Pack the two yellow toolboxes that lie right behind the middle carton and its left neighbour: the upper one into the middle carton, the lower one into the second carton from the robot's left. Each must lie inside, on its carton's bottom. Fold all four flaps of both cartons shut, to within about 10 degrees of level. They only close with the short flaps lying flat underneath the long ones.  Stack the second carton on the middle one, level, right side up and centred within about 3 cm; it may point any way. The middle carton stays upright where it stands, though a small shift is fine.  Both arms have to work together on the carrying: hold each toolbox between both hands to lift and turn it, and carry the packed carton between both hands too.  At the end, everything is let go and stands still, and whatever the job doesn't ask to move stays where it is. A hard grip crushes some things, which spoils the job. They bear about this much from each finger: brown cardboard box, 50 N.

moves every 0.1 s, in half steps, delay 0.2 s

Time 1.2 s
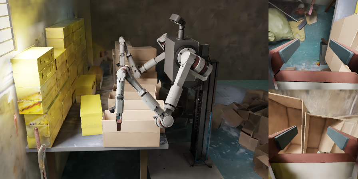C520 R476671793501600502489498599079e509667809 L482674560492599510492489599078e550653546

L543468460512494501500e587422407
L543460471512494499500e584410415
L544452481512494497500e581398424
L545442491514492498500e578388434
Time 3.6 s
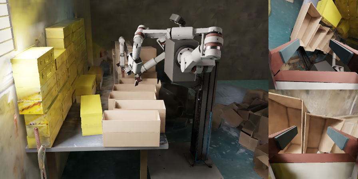C520 R476671793501600502489498599079e509667809 L500616598491583556451448570078e590540528

L498496502
L498496502
hold
hold
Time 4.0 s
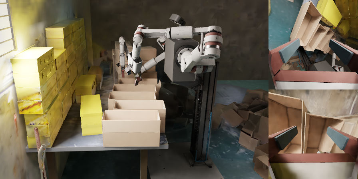C520 R476671793501600502489498599079e509667809 L500616599491583556451448569078e589539528

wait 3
L498502498498500502500e498498502
L493510493490506503500e489488511
L487520487477514504500e469472523
L481530486467522504500e452462537
L473536489459530506500e432456549
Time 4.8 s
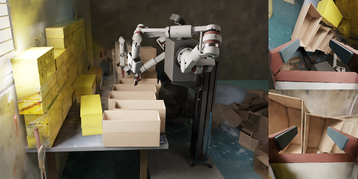C520 R476671793501600502489498599079e509667809 L498617598491586550455452575078e585536532

L466544498455540505500e411456561
L460550518453552505500e389464572
L455558541451562503500e372476584
L456568572456572501500e357496595
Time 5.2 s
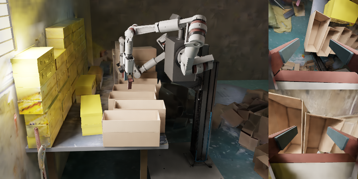C520 R476671793501600502489498599079e509667809 L490626597497598520483479596078e567529544

L460578608464580500500e350516604
L474590640472586497500e347542610
L495600672481590494500e348566616
L522604700491590493500e360588619
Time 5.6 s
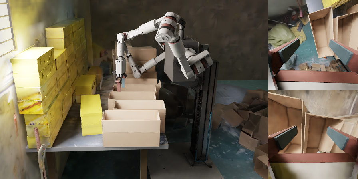C520 R476671793501600502489498599079e509667809 L481641618499600492541507591078e538532565

L553600715503586492500e379604615
L580588722511582491500e397616609
L602570710517574490500e418620604
L615548698523564488500e439614596
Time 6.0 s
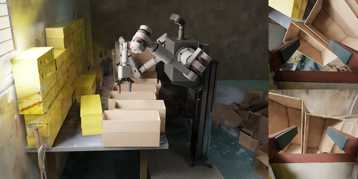C520 R476671793501600502489498599079e509667809 L490662663498600492588505547078e512551588

L614528670525552491500e459602582
L602514636521540490500e472588569
L576502597517528494500e484564553
L546500555510516497500e493536529
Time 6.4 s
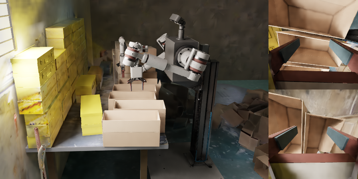C520 R476671793501600502489498599079e509667809 L512668699505600508599494508078e501571605

L518500520504508498500e499512512
L504500504
hold
hold
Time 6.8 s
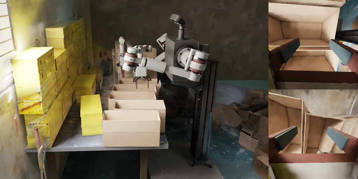C520 R476671793501600502489498599079e509667809 L518668706507599513600493500078e499578610

hold
R498502484500490502495 L504502502500500500495
R496502465500480502495 L508504503500500500495
R493502433498460504483 L513508506498500502483
R488502406495442506486 L521510508498500502485
R488502394495436506477 L525512509500500502476
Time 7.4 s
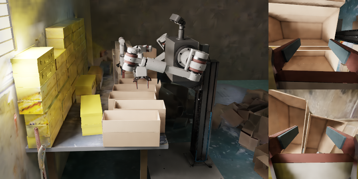C520 R476671788500600502478499597073e509667806 L519669706507599512600493501073e499578611

R486504390495432506485 L525512511500500502485
R486504388493432505477 L525512511498502500477
R486502388493434505485 L525512509498502500485
R488502388494432503477e482482466 L525512509500500502476
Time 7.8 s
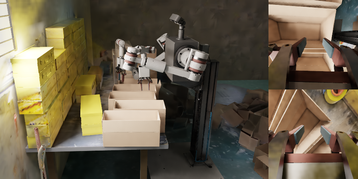C520 R472672762496600495428500570042e506666795 L525671709506599512600493500042e499578616

R488504388494432501485e480480466 L525512511500500502485
R490504392494436501481 L525516511498500502480
R489502396492438499489 L525518509500500502489
R492502425494456499487 L525532509502502500487e496532514
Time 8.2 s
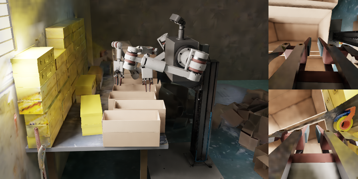C520 R469673738498599488403501525014e503663787 L530674712505599511600494501014e500580620

R493500453498474500495 L525544507502502498494e495544511
R498504478500486500500 L532550505504500496500
R501508494 L534552506
R500518500 L542538501504500496500
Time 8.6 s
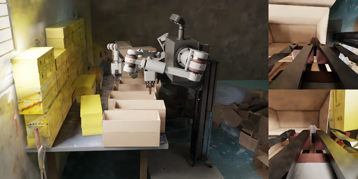C520 R467673726501599485400501500000e501660782 L535682713505599514600495501000e499585623

R500526500e519520494 L552522500507500493500e497544494
R502526502e521520494 L553518498505500490500e497550494
R506522501 L548516501503500490500
R510528503 L538516500501500492500
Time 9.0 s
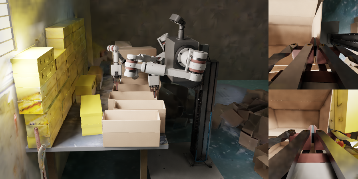C520 R468677726502599486400502500000e503662782 L544688714509598517600491500000e499591624

R513538506 L528516499503500494500
R513534507 L504508496500500498500e501530492
R511524509 L487498493496502502500e500520496
R511518509 L455484485491502507500
